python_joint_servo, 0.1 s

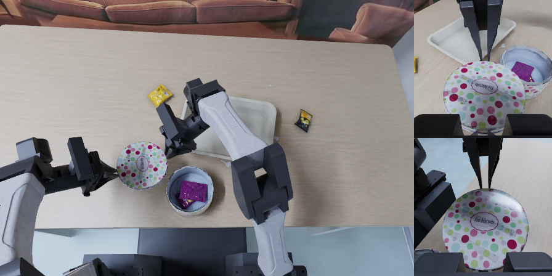R joints 24 127 107 -76 -58 -94, 327 53 104, -39 75 -53, 90 43 -5, 12. L joints 22 80 53 -57 58 85, 264 199 120, 37 -77 -53, -91 -42 -2, 12. Camera 51 -35 838, 41 -2 -91, -1 -100 2
right.servo_j([0.417, 2.209, 1.862, -1.328, -1.012, -1.633])
right.gripper.move(0.012)
left.servo_j([0.390, 1.401, 0.922, -0.994, 1.012, 1.483])
left.gripper.move(0.012)

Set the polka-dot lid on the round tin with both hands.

right.servo_j([0.325, 2.060, 1.709, -1.275, -1.054, -1.614])
right.gripper.move(0.013)
left.servo_j([0.214, 1.469, 0.980, -0.900, 1.043, 1.336])
